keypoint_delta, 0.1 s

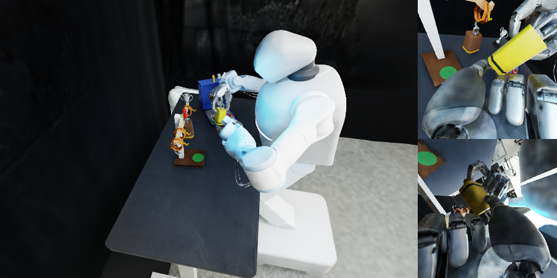R 61 723 1002, 5 62 -78, 97 16 19, 36, tips -55 -71 199, -53 -116 200, -27 -76 98, -7 -80 92, 11 -87 83. L 58 786 971, -61 10 79, 77 32 56, 13, tips -44 85 193, -44 108 194, -22 76 100, -3 78 94, 16 85 83. Camera 973, 0 67 74, 100 0 0

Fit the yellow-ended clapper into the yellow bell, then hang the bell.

R500505501525506508456494492t500500500i500500500 L502505505477492484499500497t500500500i500500500l500500500
